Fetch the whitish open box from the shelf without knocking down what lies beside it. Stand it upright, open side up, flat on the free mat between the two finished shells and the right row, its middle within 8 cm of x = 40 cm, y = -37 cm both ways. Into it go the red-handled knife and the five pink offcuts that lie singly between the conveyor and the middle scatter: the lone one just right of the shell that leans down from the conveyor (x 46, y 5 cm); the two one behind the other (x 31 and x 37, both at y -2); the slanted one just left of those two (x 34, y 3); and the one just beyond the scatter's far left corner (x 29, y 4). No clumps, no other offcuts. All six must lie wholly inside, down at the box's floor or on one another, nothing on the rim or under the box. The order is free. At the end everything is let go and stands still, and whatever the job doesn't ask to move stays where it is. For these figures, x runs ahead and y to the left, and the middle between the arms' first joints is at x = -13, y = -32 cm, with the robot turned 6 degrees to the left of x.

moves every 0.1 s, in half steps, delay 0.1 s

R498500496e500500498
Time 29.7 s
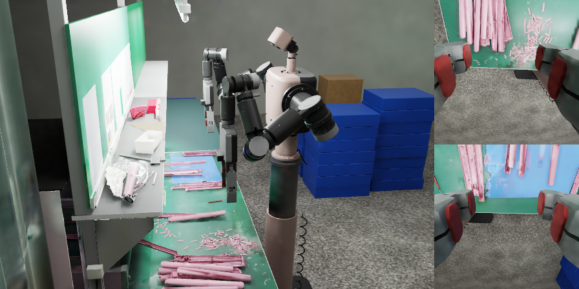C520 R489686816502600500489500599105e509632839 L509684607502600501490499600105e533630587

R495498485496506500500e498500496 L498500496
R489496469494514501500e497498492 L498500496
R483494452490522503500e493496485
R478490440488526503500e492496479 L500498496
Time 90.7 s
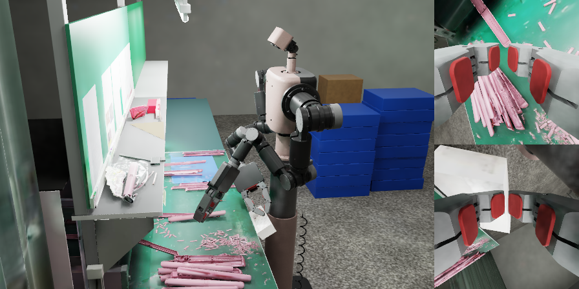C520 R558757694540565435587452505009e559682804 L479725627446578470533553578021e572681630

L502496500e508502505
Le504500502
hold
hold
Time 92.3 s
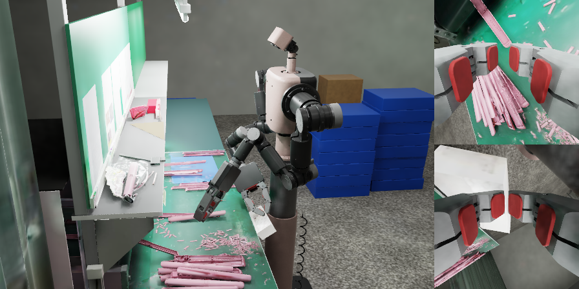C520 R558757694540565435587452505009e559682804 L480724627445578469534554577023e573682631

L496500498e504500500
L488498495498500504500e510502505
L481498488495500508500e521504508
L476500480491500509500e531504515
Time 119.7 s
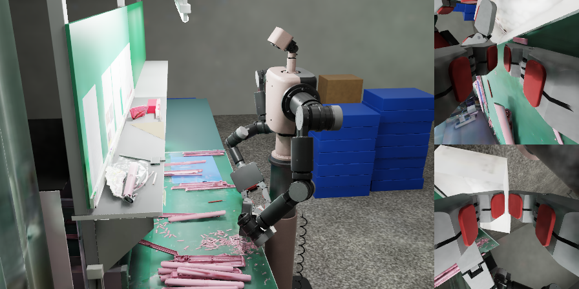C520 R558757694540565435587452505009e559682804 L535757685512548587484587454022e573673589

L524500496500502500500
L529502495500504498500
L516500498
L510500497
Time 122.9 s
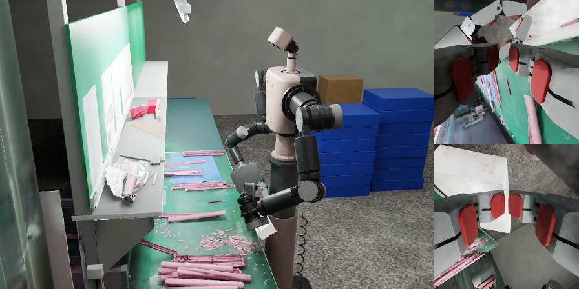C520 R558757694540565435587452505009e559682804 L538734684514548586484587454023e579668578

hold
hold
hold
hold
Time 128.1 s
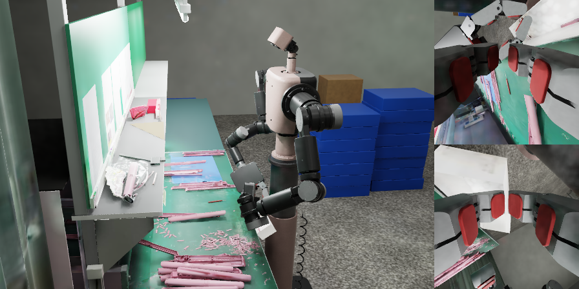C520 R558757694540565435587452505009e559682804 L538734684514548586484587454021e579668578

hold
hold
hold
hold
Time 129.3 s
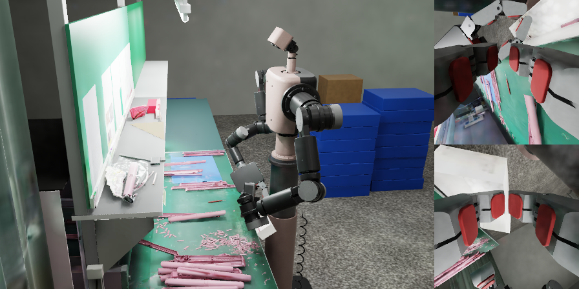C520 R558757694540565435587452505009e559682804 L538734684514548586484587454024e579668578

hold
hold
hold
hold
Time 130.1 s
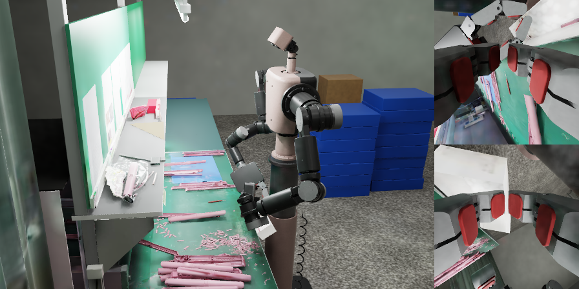C520 R558757694540565435587452505009e559682804 L538734684514548586484587454022e579668578

hold
hold
hold
L494500503e498500502
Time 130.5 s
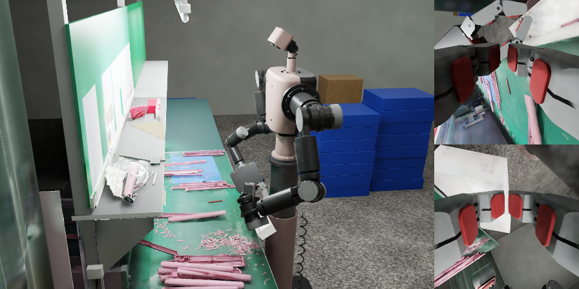C520 R558757694540565435587452505009e559682804 L538734684514548586484587454021e579668578

L481498512502496504500e500504504
L461494524503490508500e505508509
L442490535507484509500e507512515
L428486543509480511500e508516521
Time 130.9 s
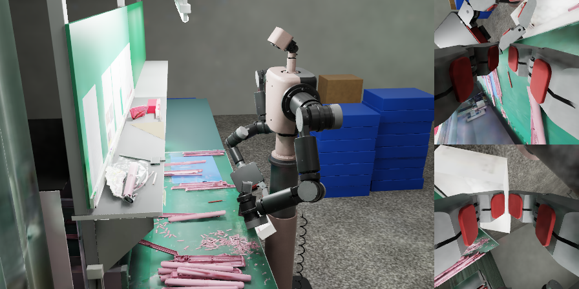C520 R558757694540565435587452505009e559682804 L531733687507547588482587455022e579669580

L411480546509476513500e510520525
L395474544511470513500e511522529
L382468537511466513500e515522532
L375464530513462513500e517524536
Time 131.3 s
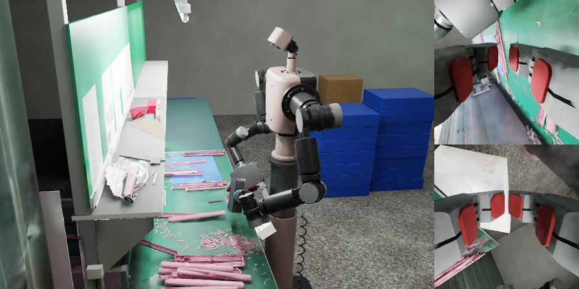C520 R558757694540565435587452505009e559682804 L510729696485541590483589457023e581673585

L370462516513458511500e518524540
L366466497511456507500e520522542
L365466479511452507500e520522546
L371470459510450505500e526520547
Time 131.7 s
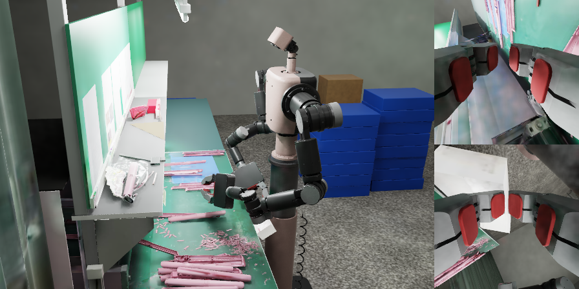C520 R558757694540565435587452505009e559682804 L480721697452531582490591460024e585678594

L385480441510450499500e524518546
L397492426509448495500e525516549
L412506411507448493500e525514549
L431516401507450491500e524510546
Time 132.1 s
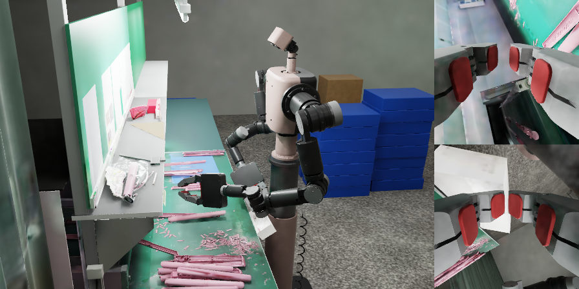C520 R558757694540565435587452505009e559682804 L455718682424527559506593465024e590682604

L450528395507452487500e522508546
L468538394506456484500e522506544
L484546396504458484500e520504542
L505554410508460481500e520502542
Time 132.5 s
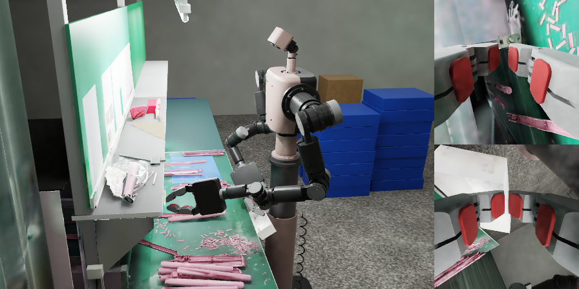C520 R558757694540565435587452505009e559682804 L445725658411534530526593474023e595683613

L512552417504466482500e516500538
L521550430502472484500e513500531
L524544440501476486500e512498525
L523536454503480488500e510498521
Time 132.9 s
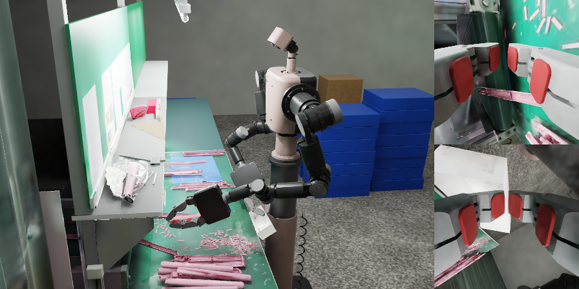C520 R558757694540565435587452505009e559682804 L447736643411544510542589484021e598684620

L519526468503486490500e507498515
L512516483501492494500e503500508
L505506494e502500502
hold
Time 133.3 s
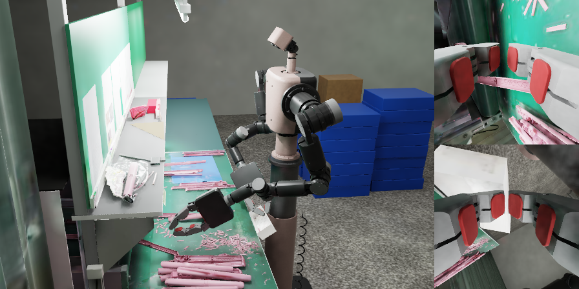C520 R558757694540565435587452505009e559682804 L451741635414550500550586491021e600683624

hold
hold
hold
hold
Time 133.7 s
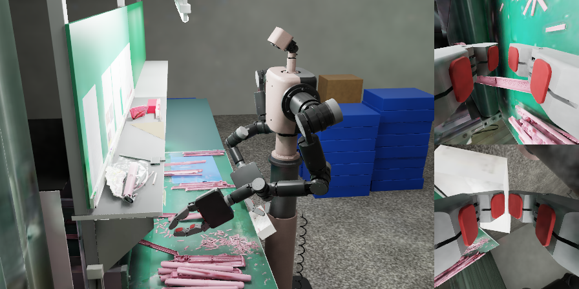C520 R558757694540565435587452505009e559682804 L451742635414550500550586491023e600683624

hold
hold
hold
hold
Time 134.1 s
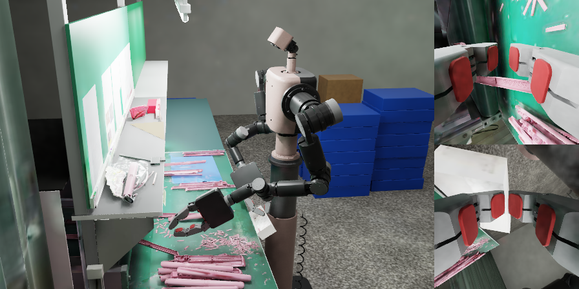C520 R558757694540565435587452505009e559682804 L451742635414550500550586491023e600683624

hold
hold
hold
hold
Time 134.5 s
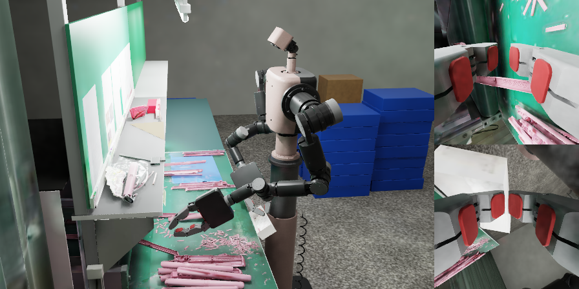C520 R558757694540565435587452505009e559682804 L451742635414550500550586491024e600683624

hold
hold
hold
hold
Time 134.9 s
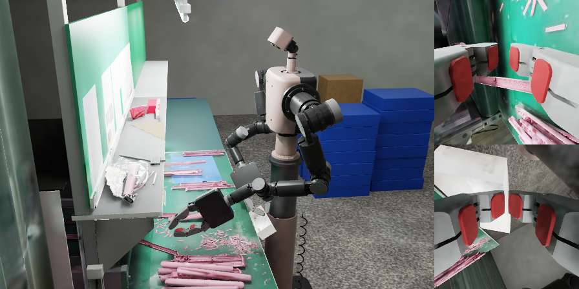C520 R558757694540565435587452505009e559682804 L451742635414550500550586491024e600683624

hold
hold
hold
hold
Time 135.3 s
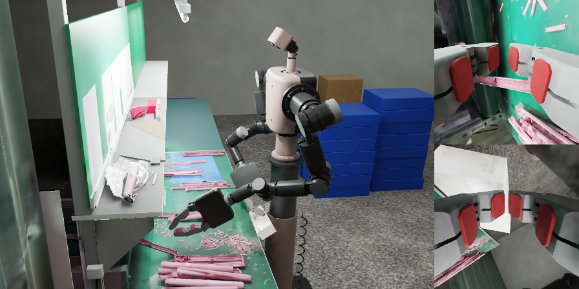C520 R558757694540565435587452505009e559682804 L451742635414550500550586491023e600683624

hold
hold
hold
hold
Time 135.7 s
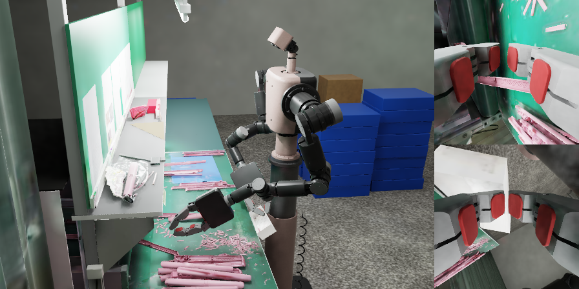C520 R558757694540565435587452505009e559682804 L451742635414550500550586491021e600683624

L502512502
L504522504
L504524504
L504522502
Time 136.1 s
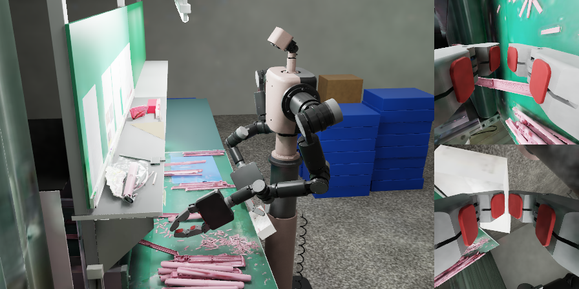C520 R558757694540565435587452505009e559682804 L452744636414550501550586490022e600683626

L502518502
L502516502
L502516500
L502516500
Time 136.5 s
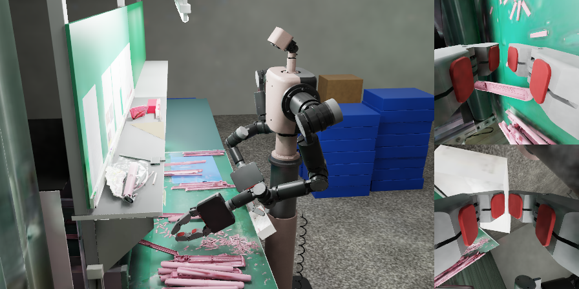C520 R558757694540565435587452505009e559682804 L453749637414551501550586491021e600683630

L502514500
L502512500
L502510500e497502488
L500508500e498504478
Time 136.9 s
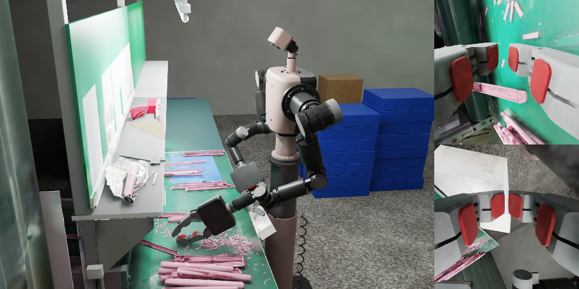C520 R558757694540565435587452505009e559682804 L454752637414551500551586491022e600682633

L500508502
L500506502
L500506500
L500504500
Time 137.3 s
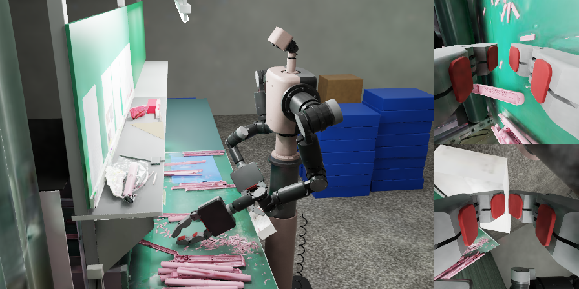C520 R558757694540565435587452505009e559682804 L454754637414551500551586491024e599682630

L500504500
L500506502
L500504502
L500502500
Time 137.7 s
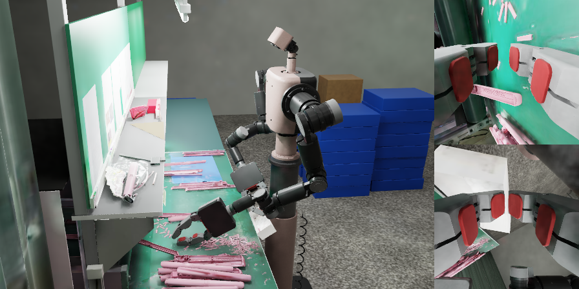C520 R558757694540565435587452505009e559682804 L454755638414551500551586491024e599683628

L500504500
L500504500
L500504502
L498504502
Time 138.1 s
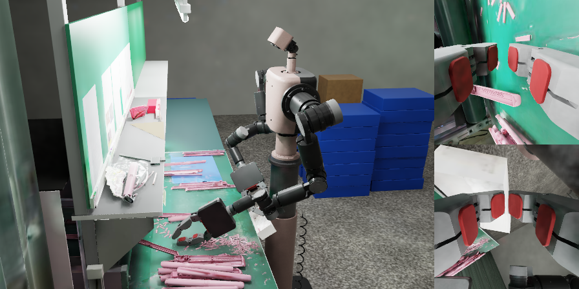C520 R558757694540565435587452505009e559682804 L454756638414551500551586491023e598683627

L498504500
L500506500
L500504502
L502504502
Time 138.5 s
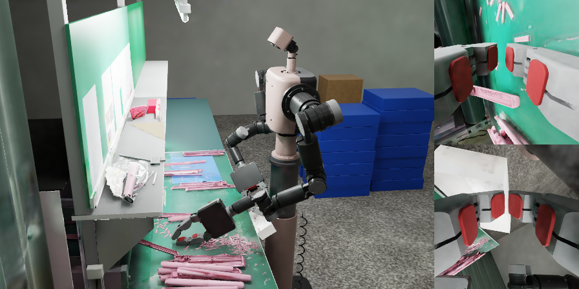C520 R558757694540565435587452505009e559682804 L454756638414551500551586491022e597683625

L500504500
hold
hold
hold
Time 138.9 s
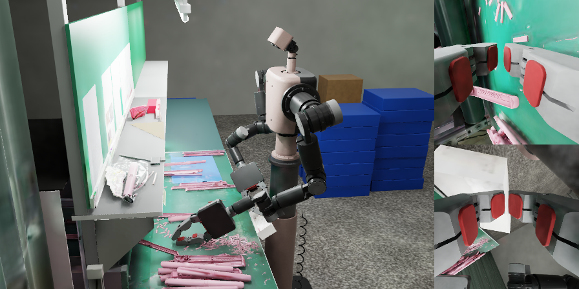C520 R558757694540565435587452505009e559682804 L454757638414551500551586491022e597683624

hold
L498500504
L495498506
L495498508500506500500
L497500508500512500500
L497500506500512500500
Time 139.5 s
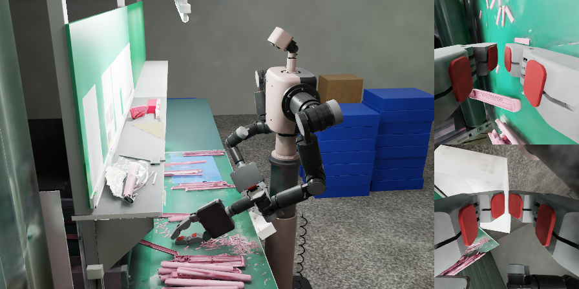C520 R558757694540565435587452505009e559682804 L453757639414551503550586490023e596683623

L498500504500512500500
L497500506498512500500
L499500506498512498500e497500488
L499498506500512498500
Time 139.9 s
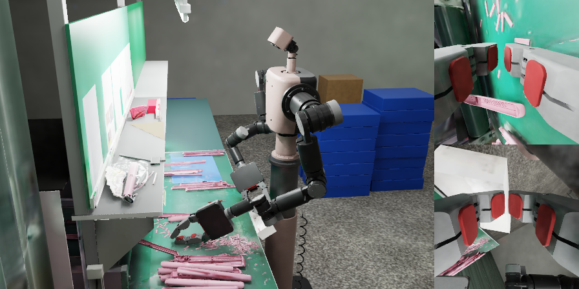C520 R558757694540565435587452505009e559682804 L452757641415551511549586485023e595683617

L498500504500512498500
L498500504498512498500
L497500506498512498500
L499500506498512498500
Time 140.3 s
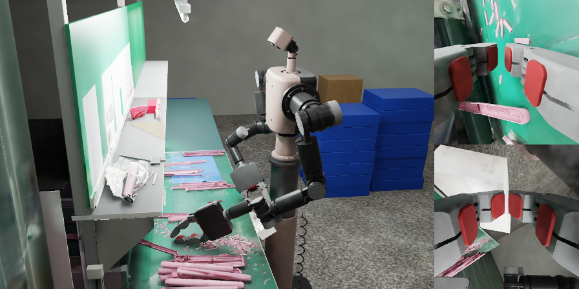C520 R558757694540565435587452505009e559682804 L452757642416552518549585481023e594683614

L500500504498512498500e481492444
L499500506498512498500e477490444
L500500504498512498500
L500500504498512498500
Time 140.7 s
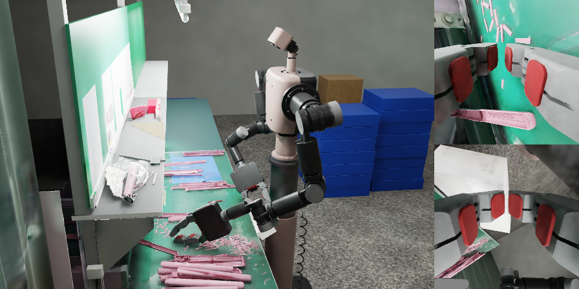C520 R558757694540565435587452505009e559682804 L452757644420553526548584475023e590681604

L500500504498512500500
L499500506500512500500
L498500502502510500500
L498500504500512500500
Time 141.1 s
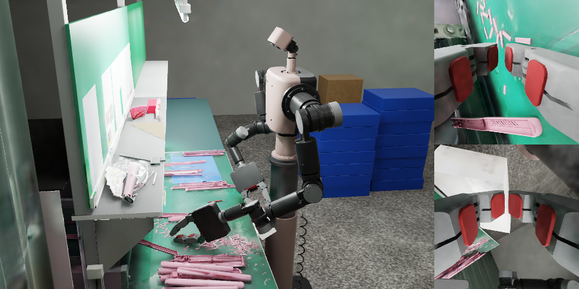C520 R558757694540565435587452505009e559682804 L452757645423554534546584470023e588681603

L500498504500512500500e485496487
L500498504500512502500
L499500506500512500500
L500500504500510500500
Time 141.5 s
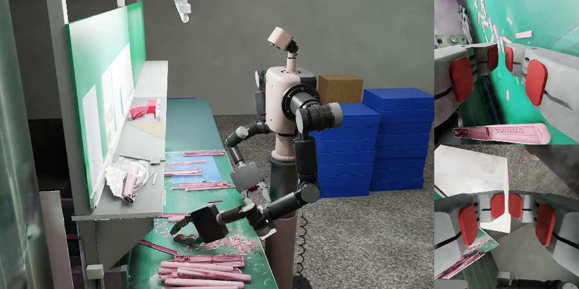C520 R558757694540565435587452505009e559682804 L452757647426554541542584466022e585680602

L500500504500512502500
L501498506502512502500
L500498504502512502500
L503500508500508500500
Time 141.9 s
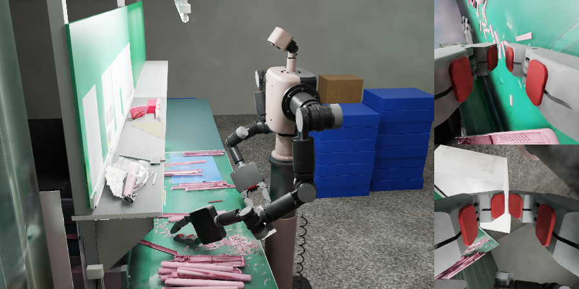C520 R558757694540565435587452505009e559682804 L453756648430552548538585463023e581680601

L507498513500504500500
L511500515
L511502513
L513502515
